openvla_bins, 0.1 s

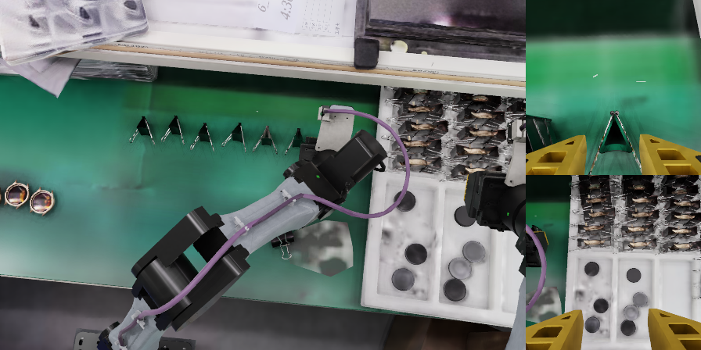R 307 15 756, 6 -25 97, 100 9 -4, 38. L 119 -56 1054, 10 -44 89, 99 13 -5, 31. Camera 1046, 0 -27 -96

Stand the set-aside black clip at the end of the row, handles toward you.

128 128 128 128 128 128 105 128 130 123 129 129 129 88
